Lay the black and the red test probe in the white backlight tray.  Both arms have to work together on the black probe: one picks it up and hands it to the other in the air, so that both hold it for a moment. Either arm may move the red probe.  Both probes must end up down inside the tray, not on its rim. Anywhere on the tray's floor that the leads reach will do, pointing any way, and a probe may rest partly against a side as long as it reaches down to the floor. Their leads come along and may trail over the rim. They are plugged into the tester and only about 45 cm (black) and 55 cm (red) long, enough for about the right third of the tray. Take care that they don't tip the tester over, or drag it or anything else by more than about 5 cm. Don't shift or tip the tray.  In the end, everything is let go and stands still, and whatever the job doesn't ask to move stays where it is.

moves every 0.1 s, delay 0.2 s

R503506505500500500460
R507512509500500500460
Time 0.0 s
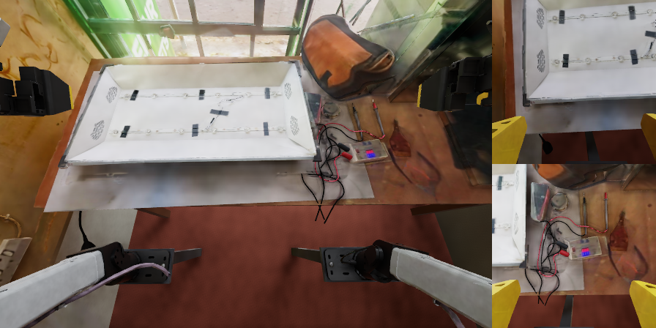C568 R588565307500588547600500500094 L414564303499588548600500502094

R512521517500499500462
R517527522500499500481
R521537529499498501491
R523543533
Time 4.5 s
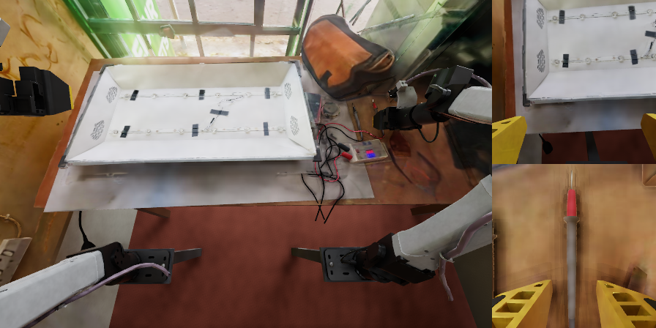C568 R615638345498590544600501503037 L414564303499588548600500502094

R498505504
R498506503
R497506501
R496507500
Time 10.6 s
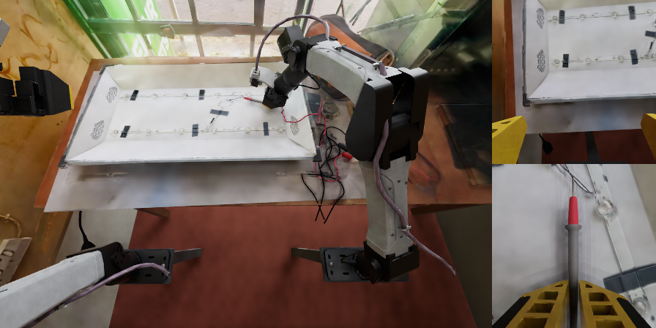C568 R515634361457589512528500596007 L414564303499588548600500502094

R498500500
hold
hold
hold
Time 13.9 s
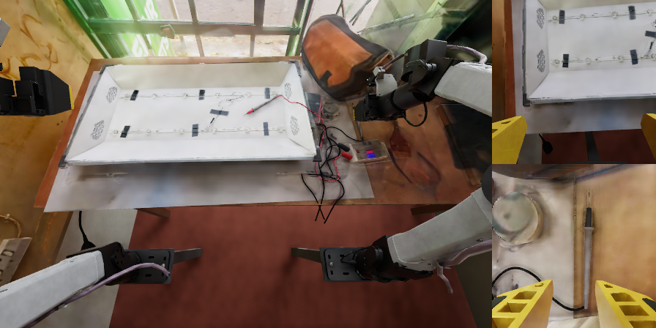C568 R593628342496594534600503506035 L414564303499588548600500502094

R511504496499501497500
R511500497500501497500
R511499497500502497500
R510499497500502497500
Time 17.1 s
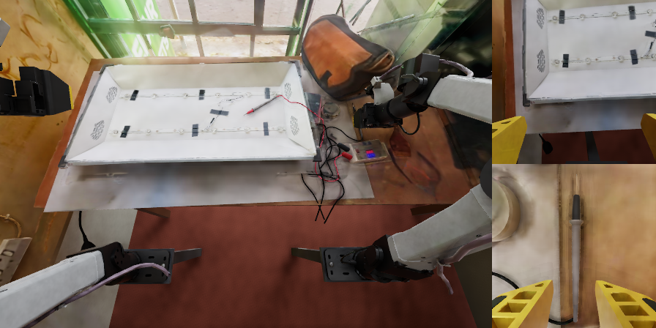C568 R596633341498594534600500505035 L414564303499588548600500502094

R500516497
R500517497
R500517497
R500515497
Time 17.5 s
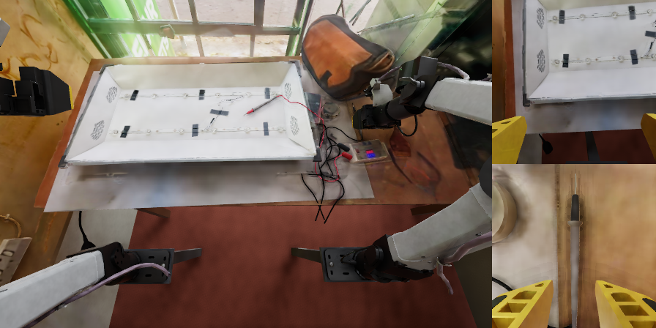C568 R596635341498594535600500505035 L414564303499588548600500502094

R499515497
R499515497
R499515497
R499515497
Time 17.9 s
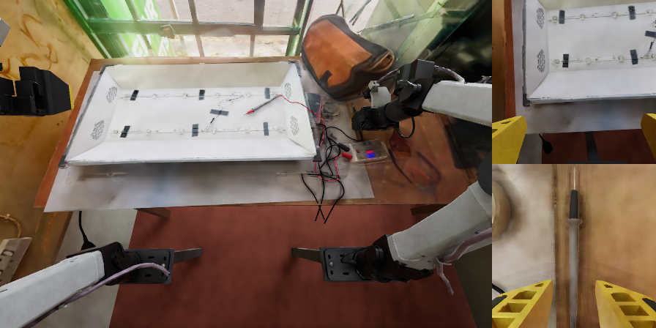C568 R596637341498594535600500505035 L414564303499588548600500502094

R499513497
R499511497
R499509497
R499509497
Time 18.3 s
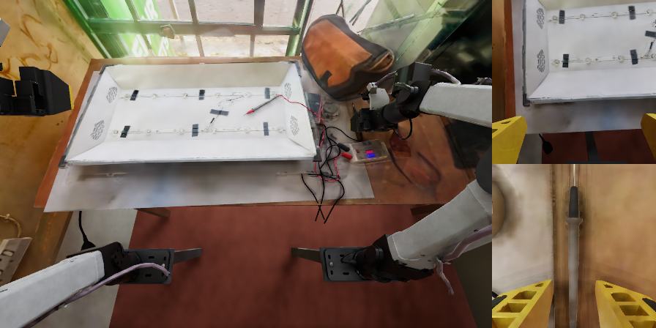C568 R596638341498594534600500505035 L414564303499588548600500502094

R499509498
R499509497
R499509497
R499509498
R499509497
R499509498
R499509497
R499509498
R499509498
R499509498
R499509498
R499509498
R499509498
R500500500500500500500
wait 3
R500501500500500500465
R500500500500500500465
R500500500500500500488
R500499500500500500494
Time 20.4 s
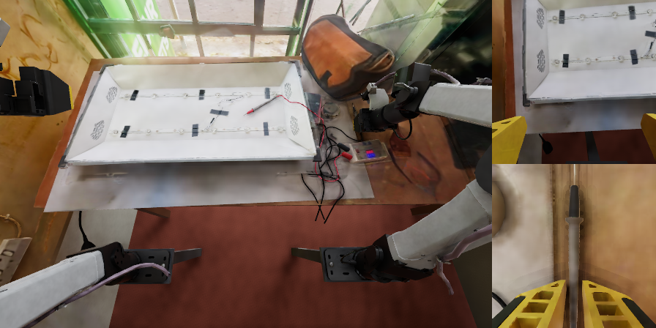C568 R596639341498594534600500505007 L414564303499588548600500502094

R500499500500500500494
R500499500500500500494
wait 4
R500496501 L506502502503503502460
R500492502 L512503503506507503460
R500485503 L521507503509512506469
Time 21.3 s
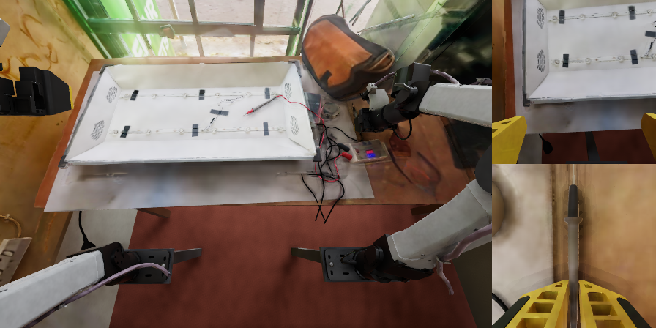C568 R596639341498594534600500505007 L415564304499586551600501501065

R500476506 L527509502511516508487
R501464509 L534512503514520511494
R501453513505500499494 L538515504516523513500
R501440514507500498494 L542518504518525515500
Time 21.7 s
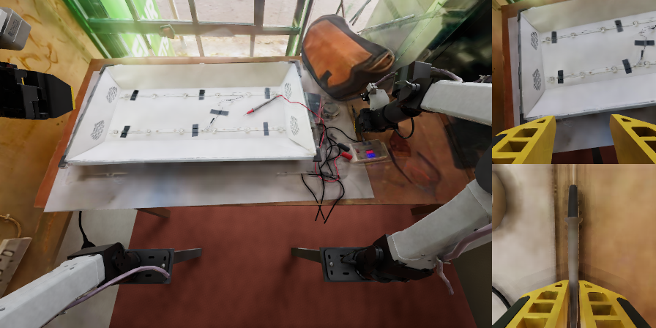C568 R596637339497596529600502505007 L423565307503578563599508486043

R499429513508500498494 L543519504519526516500
R488421512509495499494 L544521505519527517500
R478418510509491500494 L544522505519527518500
R462425506508483501494 L545523506520528520500
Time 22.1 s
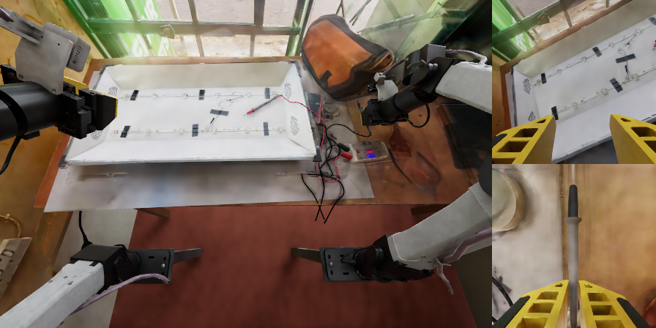C568 R596624339497597526600502505007 L439568311515559579589527463043

R451431505508476503494 L545524505520528520500
R442439503507471505494 L545523505521528521500
R438443501507470507494 L546524505521528521500
R433451499506469507494 L549525505521529521500
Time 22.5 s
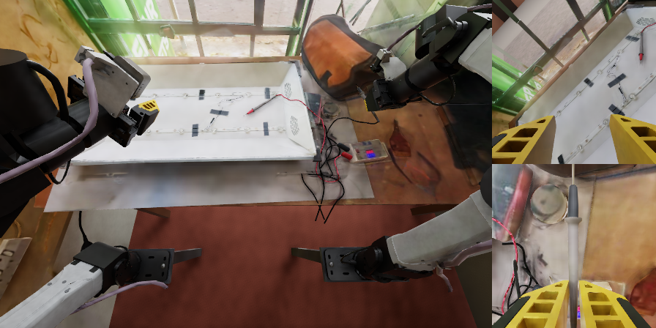C568 R584608338491597522597504524007 L455572315532540586569553451043

R429459498505469508494 L551529504520531521500
R427470496504469508494 L553531503521532522500
R427480496502469509494 L554530501521533522500
R431489494500471508494 L555530500522533522500
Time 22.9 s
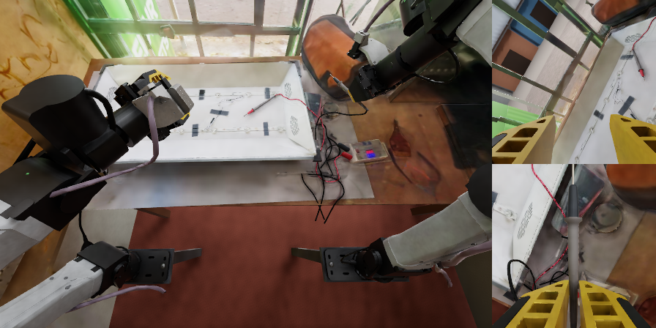C568 R564596336480596519584507553007 L470576320550523583543577453043

R435492495500473508494 L555529499523534521500
R442493495500477508494 L555529499523534520500
R447493495501479508494 L555527499524534520500
R456493495501482508494 L556518503520528514500
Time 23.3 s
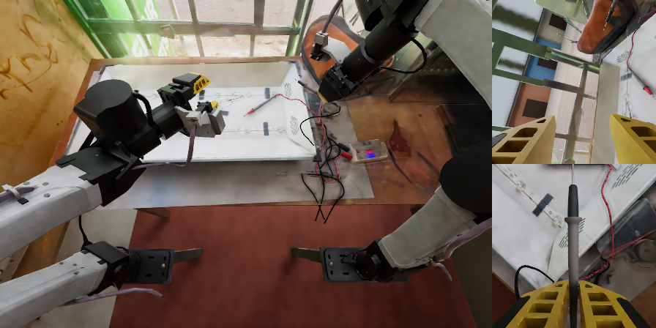C568 R544597334471595509566513574007 L486584324570517569513592464043

R461493495500485507494 L557509506517521509500
R469492496500488506494 L551508507511513505500
R474491496501491506494 L543510509506507502500
R481490497501494505494 L530507510504503501500
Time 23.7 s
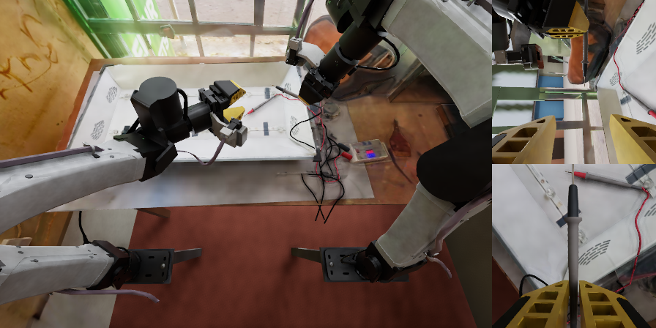C568 R534598333468595502553516583007 L504592327583517553494597478043

R486489497501496505494 L521505510
R488490498501497505494 L512500507
R488491497501497505494 L507498505
R489491497501497504494 L505497503
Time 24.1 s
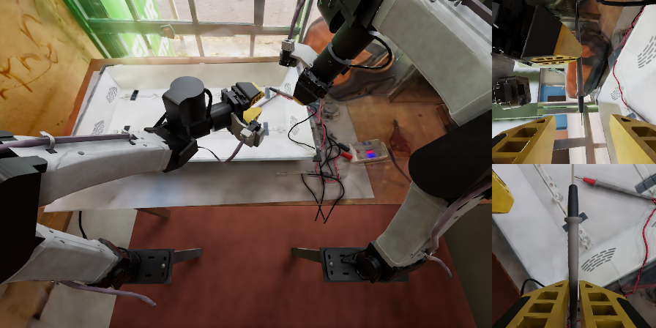C568 R532598333467594501551517585007 L511595330585518550492598480043

R489491497501498504494 L505497503
R489491498501498504494 L504498502
R489491497501498504494 L504498502
R489491498501498504494 L504498502
R489491498501498504494 L504498502
R489491498501498504494 L504498502
R489491498501498504494 L504498502
R489491498501498504494 L504498502
R490492498501498504494 L504499501
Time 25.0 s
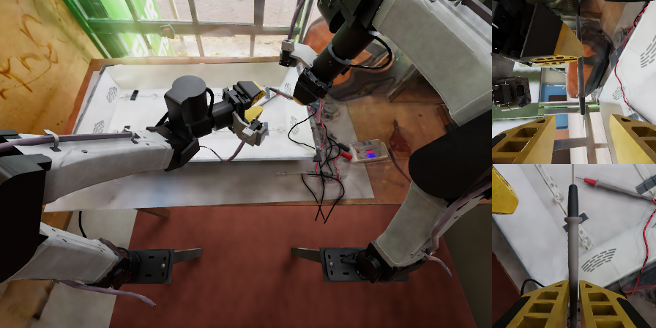C568 R532597333466594501550517585007 L511594330584517551492598481043

R494494498500499503494 L503499500
R497497498
R499497499
R499498499
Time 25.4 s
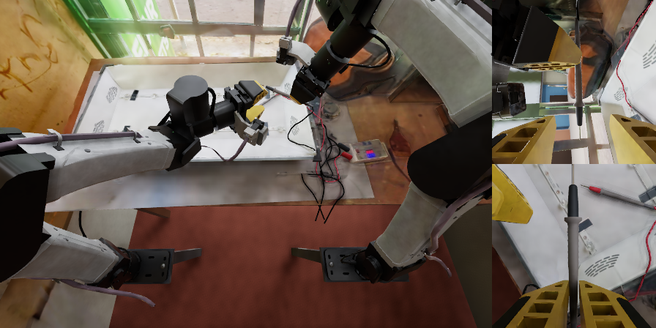C568 R530596333464593501548518586007 L512594330584517551492598482043

R499498499
R499498499
R499498499
R499498499
R500498499
R500498500
hold
R500498500
hold
L505501504
L509502507
L515503510
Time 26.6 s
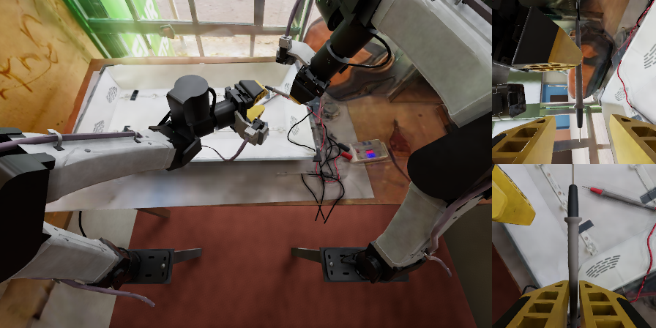C568 R529596333463593501548518586007 L513594331584516551492598482043

L517503512
L519503513
L518504514
L516505512
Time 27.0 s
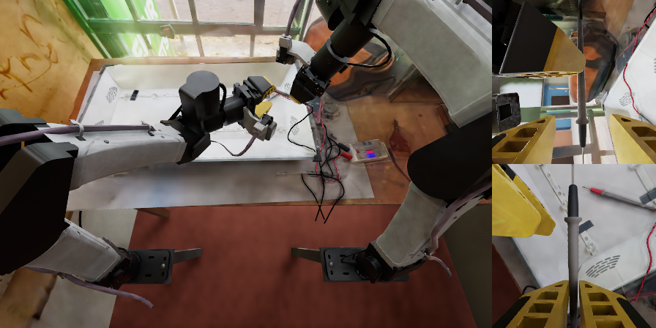C568 R529596333463593501548518586007 L519594335585515551492598483043

L513505510
L509505507
L506504505
L502504503
